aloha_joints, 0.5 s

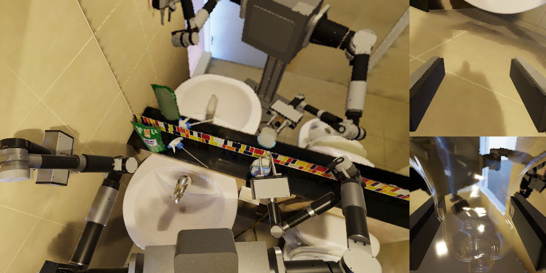R joints -31 65 -40 -115 125 -116 115, 442 -274 180, 98 4 21, -4 100 0, 42. L joints 2 103 65 115 104 -150 12, 363 436 380, 23 2 -97, -97 3 -23, 43. Camera 29 -2 1153, 49 -1 -87, -4 -100 -1
[0.034, 1.800, 1.130, 2.002, 1.819, -2.618, 0.217, 0.53, -0.539, 1.139, -0.705, -1.999, 2.181, -2.017, 2.003, 0.51]

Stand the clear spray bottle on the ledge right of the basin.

[0.034, 1.800, 1.130, 2.002, 1.819, -2.618, 0.217, 0.53, -0.570, 1.143, -0.709, -1.948, 2.170, -2.007, 2.036, 0.43]
